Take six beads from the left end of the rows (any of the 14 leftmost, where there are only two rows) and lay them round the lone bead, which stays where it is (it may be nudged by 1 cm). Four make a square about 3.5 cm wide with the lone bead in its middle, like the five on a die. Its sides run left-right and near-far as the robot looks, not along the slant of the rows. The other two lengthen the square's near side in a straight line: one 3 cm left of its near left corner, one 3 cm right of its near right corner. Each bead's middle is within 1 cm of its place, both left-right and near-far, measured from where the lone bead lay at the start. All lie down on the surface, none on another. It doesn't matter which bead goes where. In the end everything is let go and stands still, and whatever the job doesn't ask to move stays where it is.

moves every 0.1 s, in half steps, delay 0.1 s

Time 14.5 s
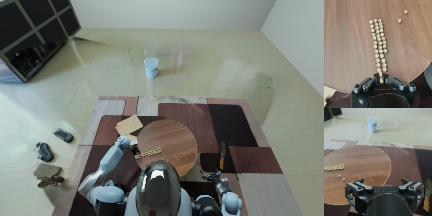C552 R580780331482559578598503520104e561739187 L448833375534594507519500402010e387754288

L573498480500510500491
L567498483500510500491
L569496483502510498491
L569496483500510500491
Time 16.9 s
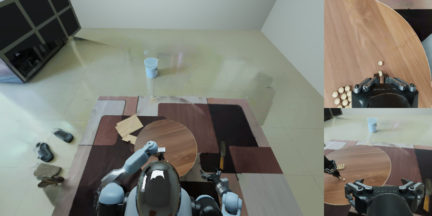C552 R580780331482559578598503520104e561739187 L504839360535594498494500400010e414765298

L500504500500500500514
L498502502502500500512
L498502502500500500509
hold
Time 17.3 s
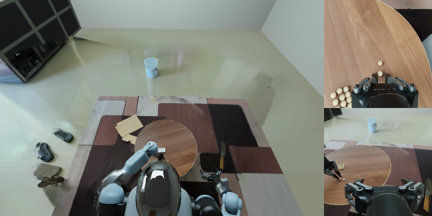C552 R580780331482559578598503520104e561739187 L504840360535594498494500400019e415766297

hold
hold
hold
L500480500
L498462500
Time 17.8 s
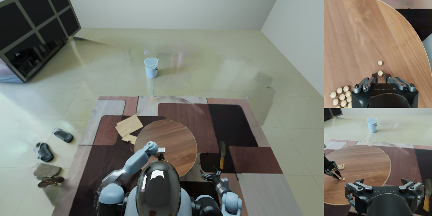C552 R580780331482559578598503520104e561739187 L503839360535594497494499400020e414765297

L469462510502494500500
L441474517502488500500
L439486515500488502500
L443494512500486500500
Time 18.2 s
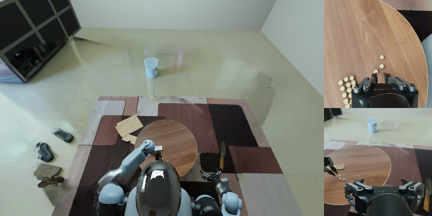C552 R580780331482559578598503520104e561739187 L496833362535594500499500400020e409764296

L437500513500484500500
L427506516500484502500
L433504515500484500500
L431504515500484500500e479502465
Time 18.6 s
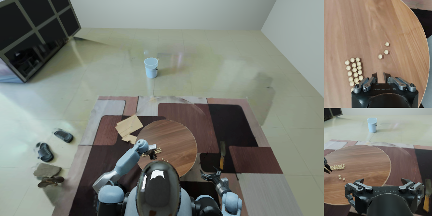C552 R580780331482559578598503520104e561739187 L482833366535594504511500401020e402763291

L429506515500484500500e481502467
L433504515500484500500
L433504515500486502500
L441504513500488500500
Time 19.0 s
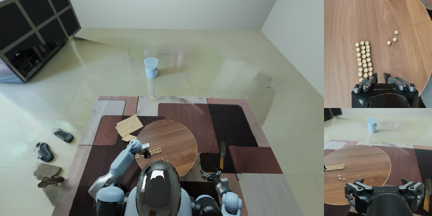C552 R580780331482559578598503520104e561739187 L470833369534594507521500402020e399762286

L462504507500492500500
L468506504500494502500
L470504506500494500500
L469504508
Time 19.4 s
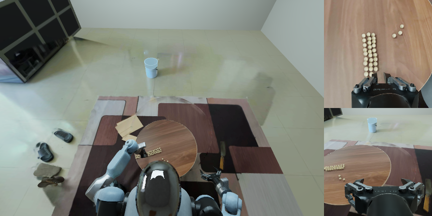C552 R580780331482559578598503520104e561739187 L462834370534594509526500404020e396761284

L472504506
L478504504500496502500e503504490
L486504501e507506491
L492502499
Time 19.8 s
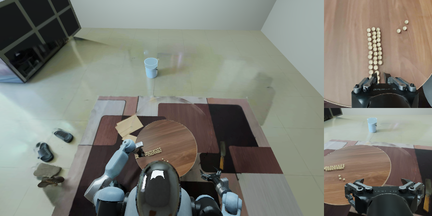C552 R580780331482559578598503520104e561739187 L458834372533594510529501404020e395761283

L488502501
L482502501
L482504501
L488502501
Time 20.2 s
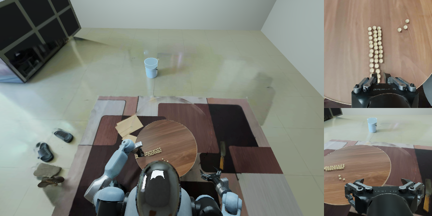C552 R580780331482559578598503520104e561739187 L456834372533594511528501404020e395761282

L494502498
hold
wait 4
L498516498
L498530498
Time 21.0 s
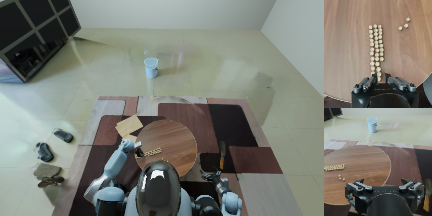C552 R580780331482559578598503520104e561739187 L455835372533594510529501404020e395761282

L500530498
L500522500
L502512500500500500480
L502506500500500500480
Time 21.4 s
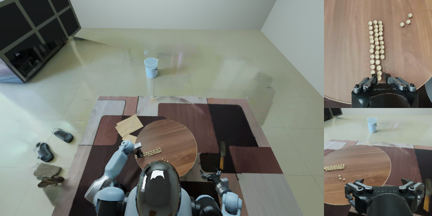C552 R580780331482559578598503520104e561739187 L454839372533594510529500404016e396762281

L502502500500502500488
L502502500500502500491
L502502500500500500491
L502502500500500500491
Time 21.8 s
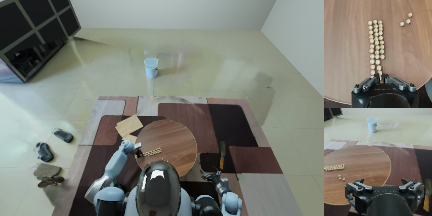C552 R580780331482559578598503520104e561739187 L454840372533594510528500404010e396762282

L502476500
L502450500
L502456504
L502480506
hold
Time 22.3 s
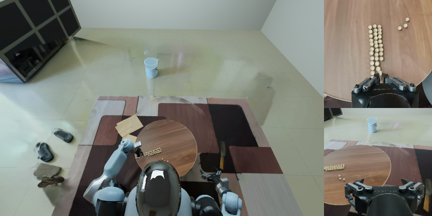C552 R580780331482559578598503520104e561739187 L454834372533594510528500404010e394761282

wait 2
L522498500
L544498499500502500491
L568496497500512500491
L574496496500516500491
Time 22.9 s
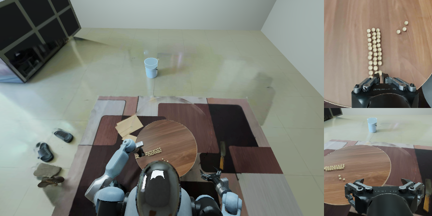C552 R580780331482559578598503520104e561739187 L462833371533594509526500403010e397762285

L570496497502516500491
L570500495500516500491
L572500495500518500491
L574498496500518500491
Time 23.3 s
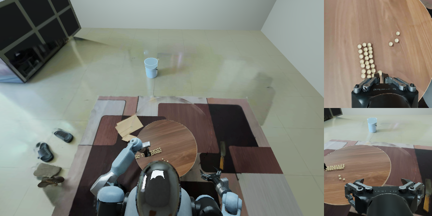C552 R580780331482559578598503520104e561739187 L474833371534594506516500401010e402763290

L572500497500518500491
L574500496500518500491
L570502497500518500491
L564504497500516500491
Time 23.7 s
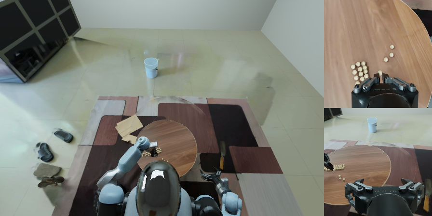C552 R580780331482559578598503520104e561739187 L489832370535594501503500400010e410764296

L554508498500512500491
L546508497500512500491
L528506498500508502491
L520512500
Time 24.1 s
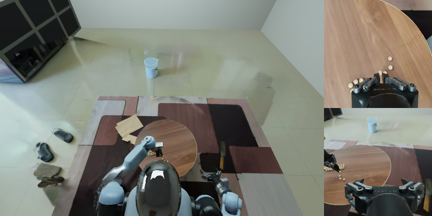C552 R580780331482559578598503520104e561739187 L500833369535594498495500400010e416764301

L516518499e505496510
L516518499e503496508
L510514501
L508510501
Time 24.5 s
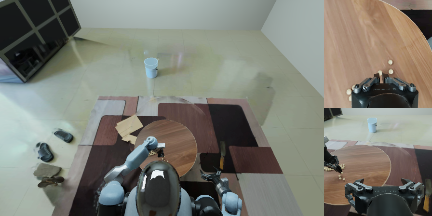C552 R580780331482559578598503520104e561739187 L503836369535594498494500400010e418764303

L506512500
L502516502
L502518500
L500514498
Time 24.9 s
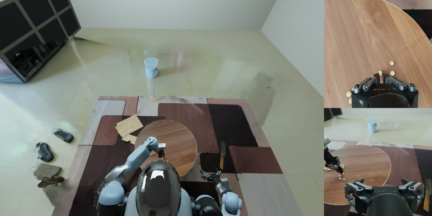C552 R580780331482559578598503520104e561739187 L504838369535594498494500400010e419764303

L500508498500500500514
L502504500500500500512
L502504500500500500509
hold
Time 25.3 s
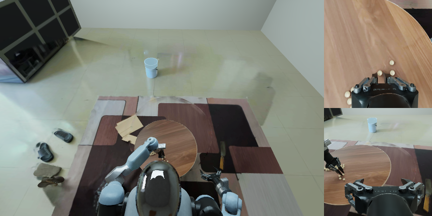C552 R580780331482559578598503520104e561739187 L504839369534594498494500400019e419764303

hold
hold
L498482500
L496462500
L469462508502498500500
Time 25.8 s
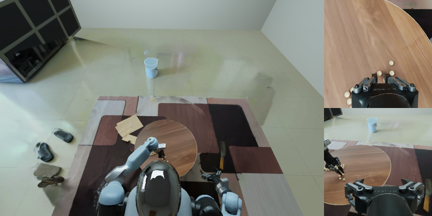C552 R580780331482559578598503520104e561739187 L504838369534594498494499400019e418764303

L441472515502496500500
L437484513
L441492511500494500500
L436498509500494498500
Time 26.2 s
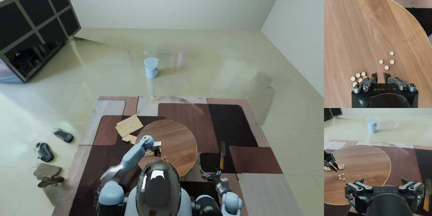C552 R580780331482559578598503520104e561739187 L494833371534594499497500400019e411762302

L427502512500492500500
L427502516502492500500e453482488
L431500515502494500500e453480490
L427502514500494502500
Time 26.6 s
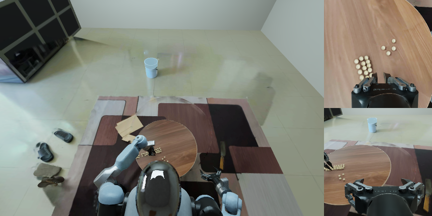C552 R580780331482559578598503520104e561739187 L480833373535594501501500400019e403760298

L431502513500494500500
L429504513500494500500
L437504513500494500500
L463502509
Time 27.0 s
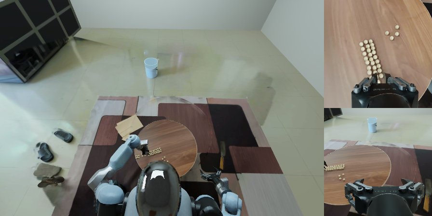C552 R580780331482559578598503520104e561739187 L467834375535594502505500400019e396757296

L468502506500496502500
L468500506e476482502
L466500507e474480502
L470502506
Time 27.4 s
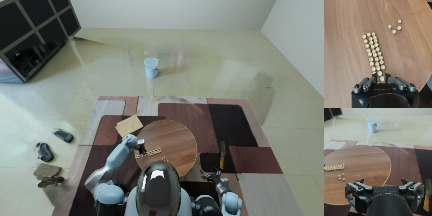C552 R580780331482559578598503520104e561739187 L460834376535594503507500400019e393755295

L480502504500498500500
L488500503
L486500505
L486500505
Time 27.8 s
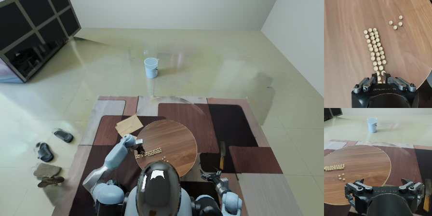C552 R580780331482559578598503520104e561739187 L457835377535594503507500400019e391753295

L480500506e482484505
L482498505e482482505
L484500503
L494500502
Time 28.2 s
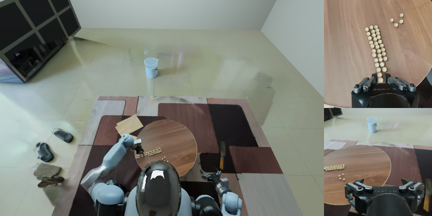C552 R580780331482559578598503520104e561739187 L454835378535594503508500400019e389752295

hold
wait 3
L500514500
L500528500
L500530496
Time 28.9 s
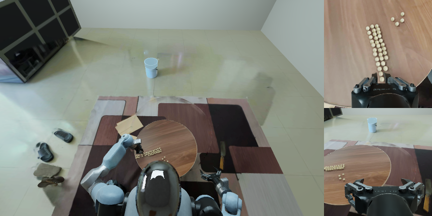C552 R580780331482559578598503520104e561739187 L454836378535594503508501400020e389752296

L500524496
L500512498500500500480
L502506498500500500480
L500502498500500500488
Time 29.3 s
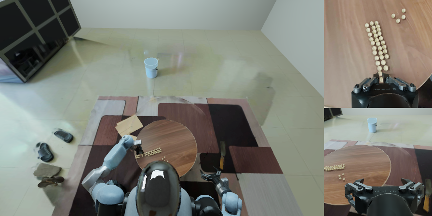C552 R580780331482559578598503520104e561739187 L454840378535594503508500400010e390753295

L500502500500500500491
L500502500500500500491
L500502498500500500491
L500476498
L500450500
L502456504
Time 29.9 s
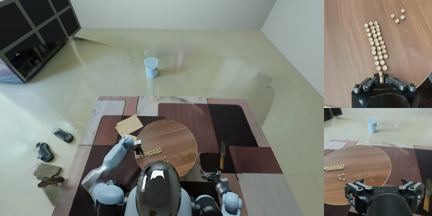C552 R580780331482559578598503520104e561739187 L453838377534594503508500400010e389752295

L503478508
L502496500
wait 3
L524496494
L547496490500502500491
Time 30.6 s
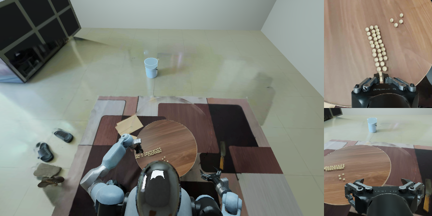C552 R580780331482559578598503520104e561739187 L454834378534594503508500400010e389751296

L571498487500508500491
L575498486500510500491
L577496486500508500491
L545496491
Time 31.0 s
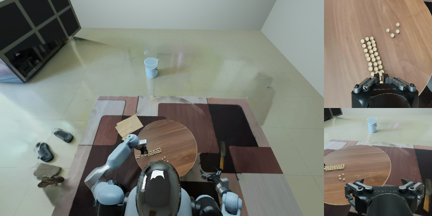C552 R580780331482559578598503520104e561739187 L467833375534594502504500400010e393754298

L547496488500506498491
L557498490500508500491
L577498484500510500491
L549498490500506500491
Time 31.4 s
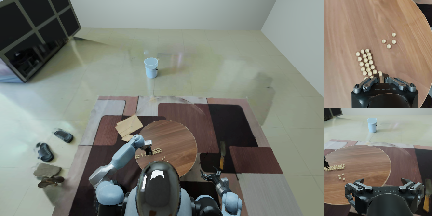C552 R580780331482559578598503520104e561739187 L480833373535594500499500400010e399756301

L543502491500506500491
L548506492
L555506488500506500491
L532504494e513500513
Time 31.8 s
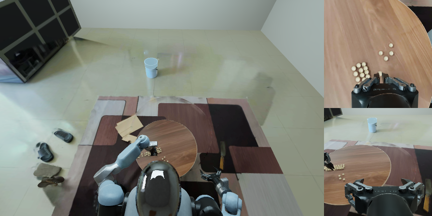C552 R580780331482559578598503520104e561739187 L490833370535594498495500400010e404757304

L520510498
L518516499
L520518496
L516516495500502500491
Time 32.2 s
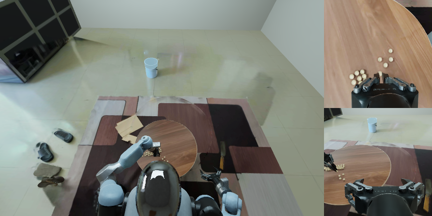C552 R580780331482559578598503520104e561739187 L493835370535594499495500400010e407758305

L510514497
L506514498
L502516500
L500518498
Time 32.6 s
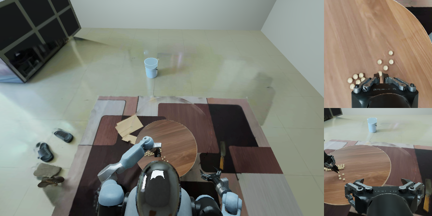C552 R580780331482559578598503520104e561739187 L495837370535594498494500400010e408759305

L500516498
L500510498500500500514
L500506500500500500512
L500504500500500500509
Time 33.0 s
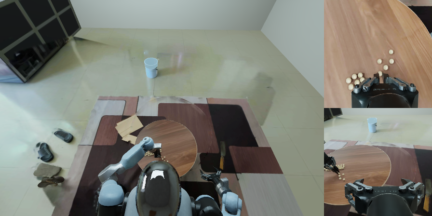C552 R580780331482559578598503520104e561739187 L495839369535594498495500400015e409759305

Le508506493
Le508506493
hold
hold
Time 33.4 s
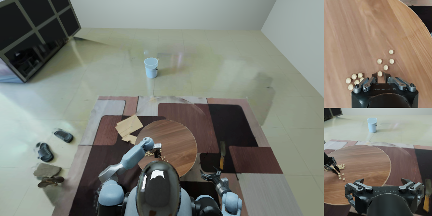C552 R580780331482559578598503520104e561739187 L495840369535594498495500400020e409760304

hold
L496478502
L490458503
L465460511502492500500
L441476515502484500500
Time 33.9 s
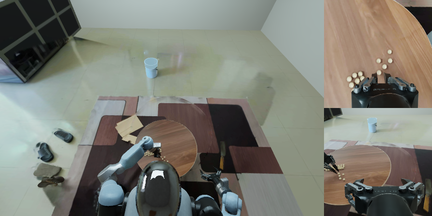C552 R580780331482559578598503520104e561739187 L493835370535594498495500400020e407759304

L429488511500482500500
L431494511500484500500
L431500515502482500500
L429504513502482500500
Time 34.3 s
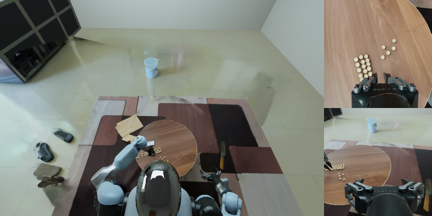C552 R580780331482559578598503520104e561739187 L480833372535594502507500400020e399757299

L452502506500488500500
L452502508500488500500
L443502510500486500500
L427504514500484502500
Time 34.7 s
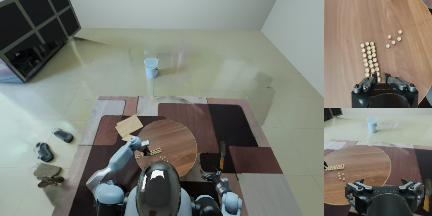C552 R580780331482559578598503520104e561739187 L469833374535594506517500401020e395757294

L453502510500488502500e494506476
L464502507500490500500e500510478
L470502502500492498500
L464502505500494500500
